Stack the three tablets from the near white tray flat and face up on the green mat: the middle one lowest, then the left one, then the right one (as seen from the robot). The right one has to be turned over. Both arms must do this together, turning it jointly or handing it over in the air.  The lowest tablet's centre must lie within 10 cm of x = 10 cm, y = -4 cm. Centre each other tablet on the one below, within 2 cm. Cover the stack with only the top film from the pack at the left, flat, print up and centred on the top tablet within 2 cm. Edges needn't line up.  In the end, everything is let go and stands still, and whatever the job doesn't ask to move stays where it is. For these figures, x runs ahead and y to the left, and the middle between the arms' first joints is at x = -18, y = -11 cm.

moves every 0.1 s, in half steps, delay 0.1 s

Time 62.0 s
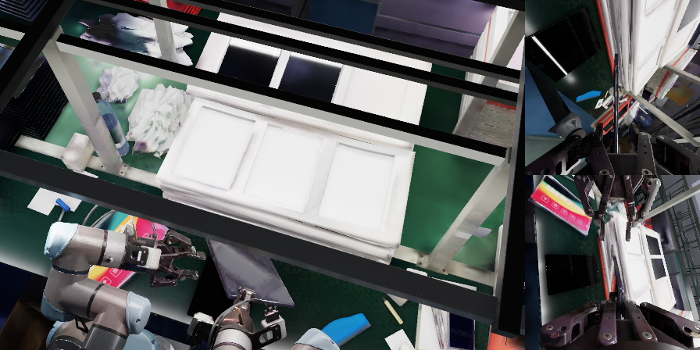C562 R496783331509568573537430560010 L472785346588547497538432563047

L544522500499498498500
L551526497
L556528498
L555528496
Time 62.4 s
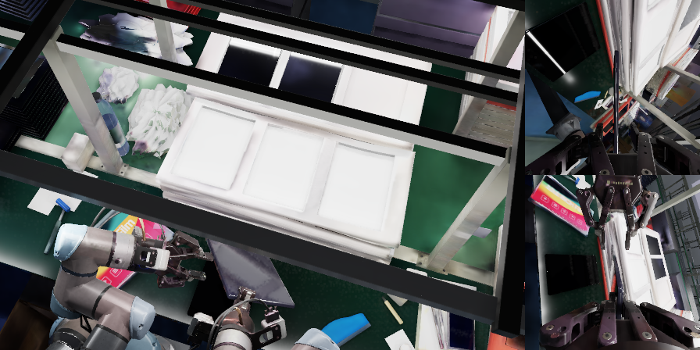C562 R496784331509568573538430560010 L477787346588547497538432563047

L556526498
L554526499
L552526499
L539520499498500501460
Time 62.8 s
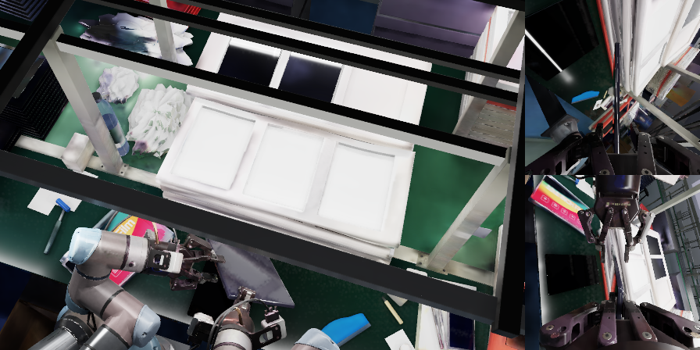C562 R496784331509568573537430560010 L483790346589546498537432563047

L527514498498500501460
L515508500500500500460
L508504500
L504502501500500500463
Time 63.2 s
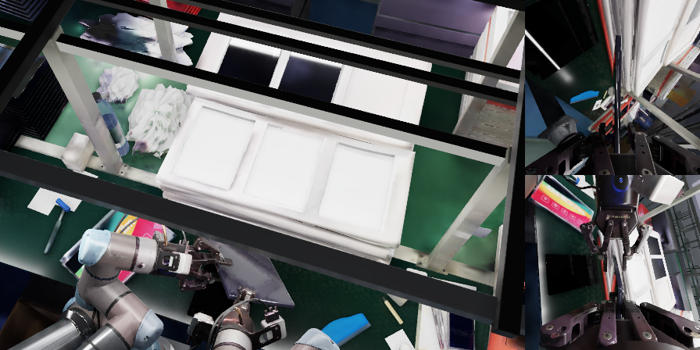C562 R496784331509568573537430561010 L487792346589546498537432563031

L502502499500500500478
L500500500500500500490
L500500500500500500490
L500500500500500500490
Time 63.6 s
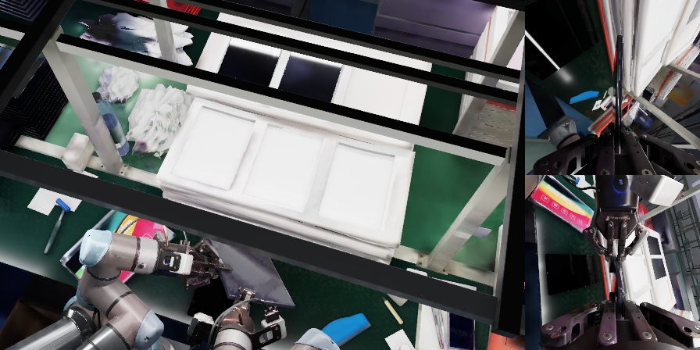C562 R496784331509568573537430561010 L487792346589546498537432563010

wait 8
R499498498500500500514
R499496496500500500510
R499488488500500500520
R496478478500500500520
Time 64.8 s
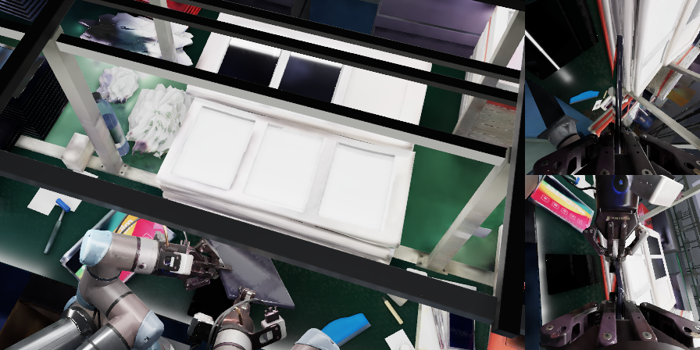C562 R496784331509568573537430561011 L488792346589546498537432563010

R493450448500500500527 L498506507492496507490
R491424419500502500516 L499512511483492511490
R511416403500502500514 L495526520467482522490
R534414394502500499508 L496534528453474531490
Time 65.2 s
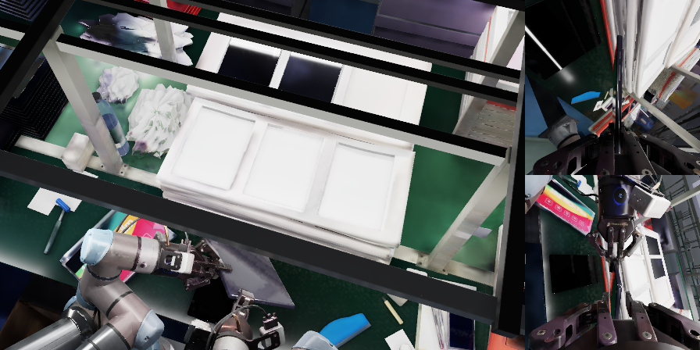C562 R495779326509568573537430561032 L487794346587548497538435566010

R584434402502500499505 L493542533442466538490
R625456413 L494548535435460540490
R632474432 L492548536430454539490
R628490446 L491548534428450538490
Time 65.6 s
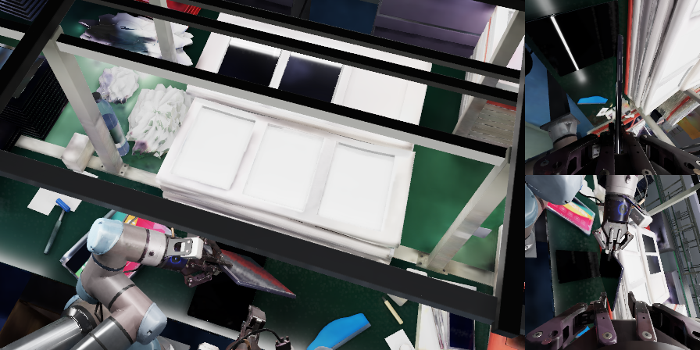C562 R503770314509567573538430560038 L487799350580560496536457583010

R592498465 L493544531426446532490
R558502479 L494540529425442528490
R532502488 L495538526426440524490
R515502494 L495534524425438520490
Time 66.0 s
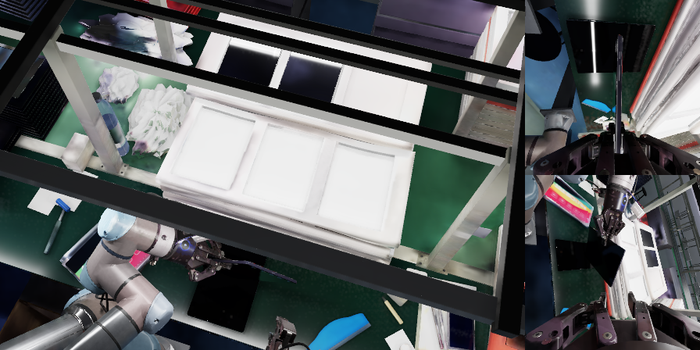C562 R515769309509567574538429560039 L486805353572569492520490597010

R508502498 L495534524426436518490
R504502499 L497534524426436518490
L495536524426434518490
L495538526428434517490
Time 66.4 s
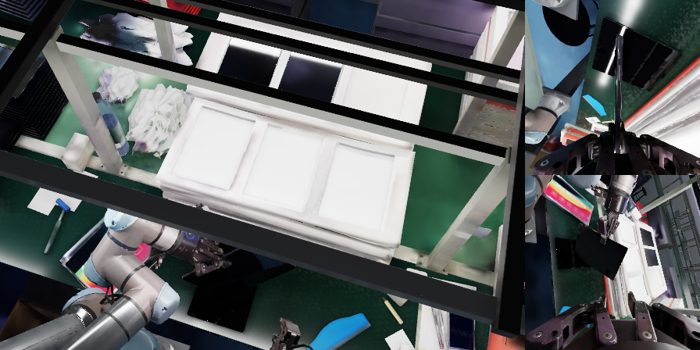C562 R516769308509567574537429560039 L485809356568572489493521597010

L495542526428434519490
L495546526428434519490
L495548526428434519490
L495550526428434519490
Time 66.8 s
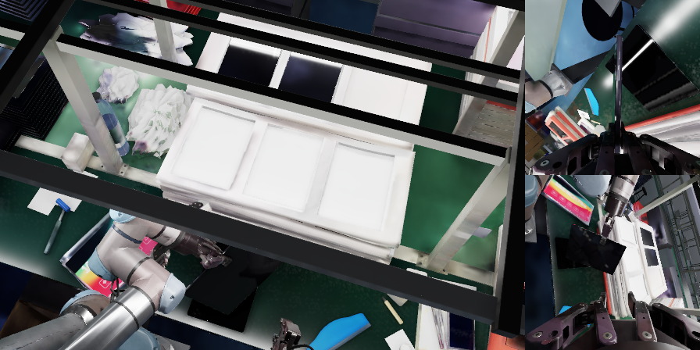C562 R516769308509567573537429560039 L484815359566574485465547581010

L495548526430432518490
L493546527431432520490
L495550526439438518490
L495554526446444516490
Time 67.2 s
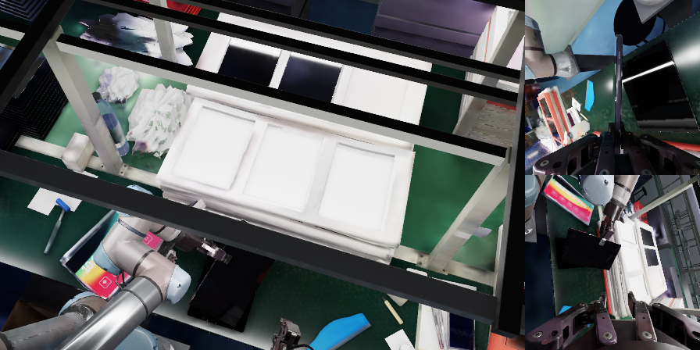C562 R516769308509567573537429560039 L484821362564574482442563551010

L497564520460458512490
L498574513471468508490
L498574507483480505490
L499570504490488503490
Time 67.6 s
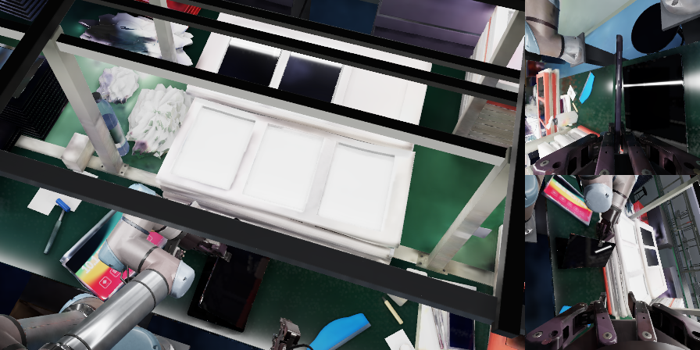C562 R516769308509567573537429560039 L483829365564575480430567527010

L497560503494494502514
L496552501
L485550505498498501512
L475550507500500500512
